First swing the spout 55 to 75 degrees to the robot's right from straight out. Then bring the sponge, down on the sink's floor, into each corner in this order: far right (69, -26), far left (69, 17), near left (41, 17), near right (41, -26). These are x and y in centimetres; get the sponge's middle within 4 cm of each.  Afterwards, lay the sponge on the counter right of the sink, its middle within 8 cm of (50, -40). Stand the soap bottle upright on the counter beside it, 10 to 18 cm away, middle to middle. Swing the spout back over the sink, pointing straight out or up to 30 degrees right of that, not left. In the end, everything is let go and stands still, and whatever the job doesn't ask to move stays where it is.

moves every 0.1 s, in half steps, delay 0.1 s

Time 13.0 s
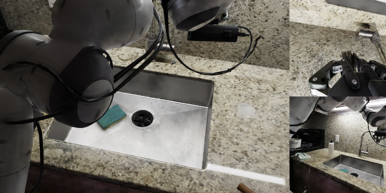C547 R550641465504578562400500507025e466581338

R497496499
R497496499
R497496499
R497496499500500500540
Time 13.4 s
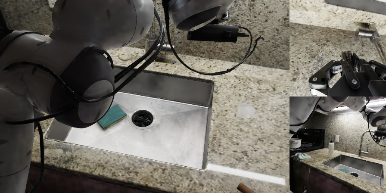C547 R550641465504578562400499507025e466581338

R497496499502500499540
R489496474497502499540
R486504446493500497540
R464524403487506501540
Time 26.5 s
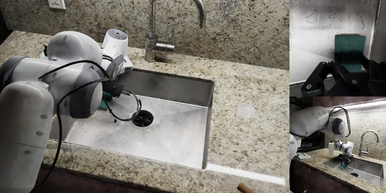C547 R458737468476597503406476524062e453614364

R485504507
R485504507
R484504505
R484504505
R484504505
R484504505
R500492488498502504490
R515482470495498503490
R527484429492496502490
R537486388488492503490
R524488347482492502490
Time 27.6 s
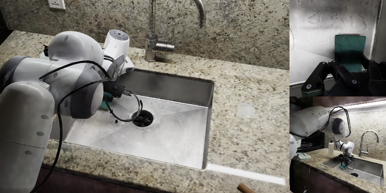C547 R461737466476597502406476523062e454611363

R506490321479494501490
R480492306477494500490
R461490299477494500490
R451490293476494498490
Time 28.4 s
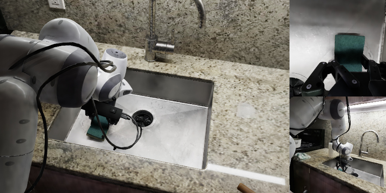C547 R456737425476596485405480522062e452590352

R400490324481498484490
R415490348484500486490
R430490367487502487490
R460492400490504492490
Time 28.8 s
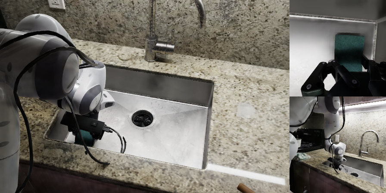C547 R443738409481596480403486520062e446583348

R483494426491504494490
R498502447494504494490
R501512460495504496490
R501510464495504496490
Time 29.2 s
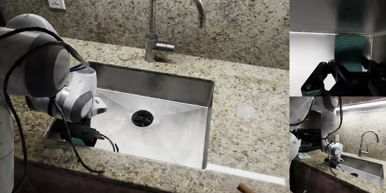C547 R440738404483596479403487520062e444581347

R501506467495504496490
R502506468493504497490
R502504468493504497490
R502504468493504497490
R502504468493504497490
R501504471493504497490
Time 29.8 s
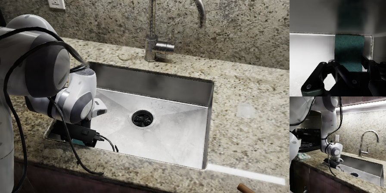C547 R441739403483596479403487521062e444581347

R501504471495502496490
R501504471495502496490
R527494472494502494490
R555482471495502491490
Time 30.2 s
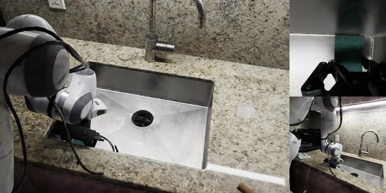C547 R441739403483596479403488521062e444580347

R603484465494502487490
R643488462492502484490
R673492453491502482490
R679496452491502485490
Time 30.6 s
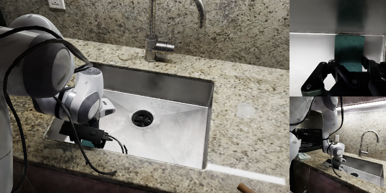C547 R457738400490597478403495522062e446580346

R669492455493500488490
R663492459495498491490
R660490463495498491490
R661490468495498491490
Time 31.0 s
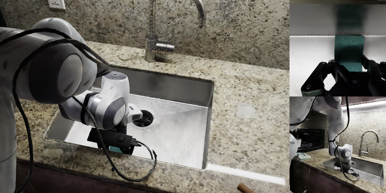C547 R482738393496597476403502523062e452581345

R662490469495498491490
R662490469495498491490
R661488468495498491490
R661488465495498491490
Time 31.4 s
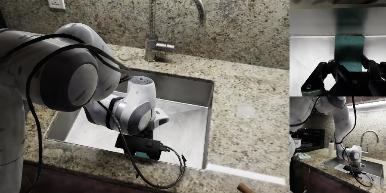C547 R506738388502597475403508523062e459584344

R658488462495498491490
R654488460496498493490
R626488465495498496490
R603488470
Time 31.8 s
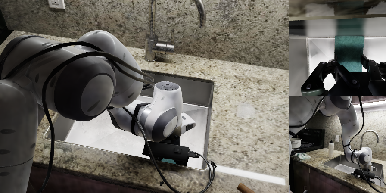C547 R529738381507596474404513523062e466587344

R564492482
R535494488
R516504492
R509512495
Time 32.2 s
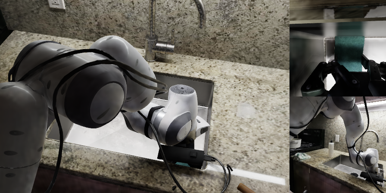C547 R536739379507596474404514523062e470589343

R507510496
R507506496
R507504496
R507504496
R507504496
R507504496
R507504496
R507504496
R489498513
R472492531
R459452548499500505490
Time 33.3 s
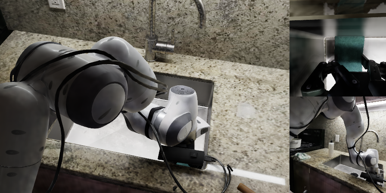C547 R536739380508596474404514523062e469589344

R448412565501502509490
R458360561502506511490
R474316546503508512490
R491288531504510514490
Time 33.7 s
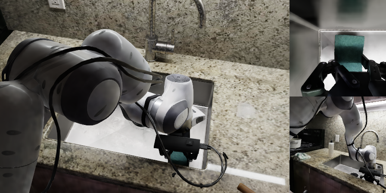C547 R532729388505596474403511522062e466585341

R496278521507510515490
R517290513508510516490
R537304510508508516490
R582356504507510515490
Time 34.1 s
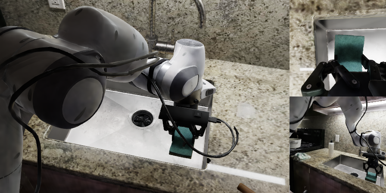C547 R536700392500597476404507527062e464576333

R621406503506510513490
R653456501503510512490
R670492502502510511490
R668512510502508511490
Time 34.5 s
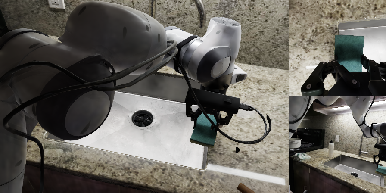C547 R556688389496597478406504533062e471580332

R658518516501506509490
R620522523501504509490
R585526528502502508490
R547528530503500505490
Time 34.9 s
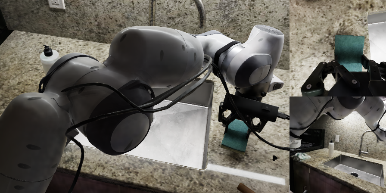C547 R577694387494597477407502537062e484594336

R522528529503498505490
R506516525503498505490
R499502522504498507490
R498498520506498506490
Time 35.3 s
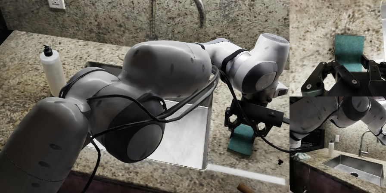C547 R580700389493597476407503537062e488602338

R497502518506498506490
R496502516506498506490
R496502516506498506490
R496502516506500506490
R494502518506500506490
R494502518506500506490
R494502518506500506490
R494502518506500506490
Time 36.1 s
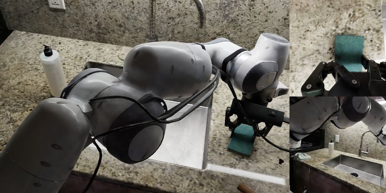C547 R580700389493597476407502536062e488603338

R494502518506500506490
R494500518506500506527
R494500518506500506527
R493476519506500506527
R490448518507498503520
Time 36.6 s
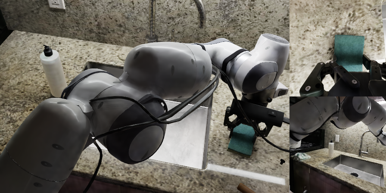C547 R580701389492597476407502537078e488603338

R467412518517506497510
R459410513518508496500
R426386510530518491500
R386384509538526486500
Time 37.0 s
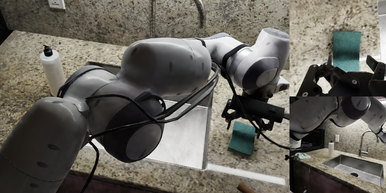C547 R580694393495599484408502539089e485596336

R386404502533524489500
R349404494537528487500
R319422491531514493500
R296432491527500495500
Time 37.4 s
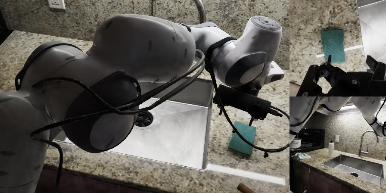C547 R568682397503600501413502549089e473578328

R277442491521488499500
R272450491518482498500
R276458489517480497500
R282462488515480498500
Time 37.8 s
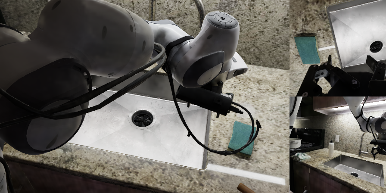C547 R540676400503600509409499541089e458565317

R288464486515480498500
R294464485514480496500
R298464487516480495500
R300464486517480497500
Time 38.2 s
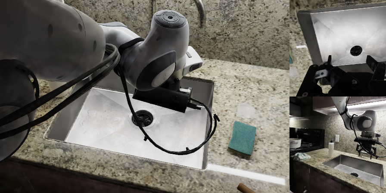C547 R512673402503599515405498530089e445558306

R301466488515480498500
R303466489515480498500
R306468489515480498500
R309468490517482497500
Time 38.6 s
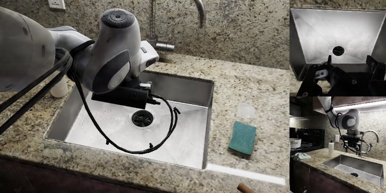C547 R484670405502598521402498518089e435555295

R311470489517482497500
R313470490515482498500
R316470490515480498500
R320470493515480498500
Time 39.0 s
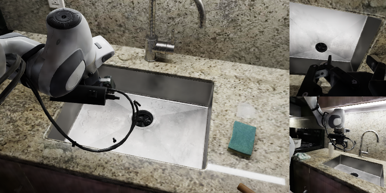C547 R455667407500596526400498506089e428555287

R330474517517480497500
R341476539520480497500
R379482574522488498500
R413488603524494502500
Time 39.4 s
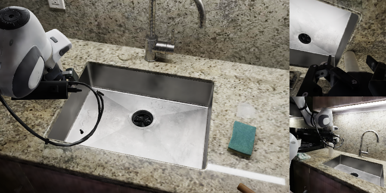C547 R431663413499594535400501494089e425555285

R453496604518500503500
R478504598514500503500
R494506567507502503500
R501502539
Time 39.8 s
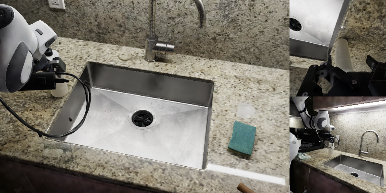C547 R424663426497590543400500493089e426555293

R504498518
R504492507
R503490501
R503490498
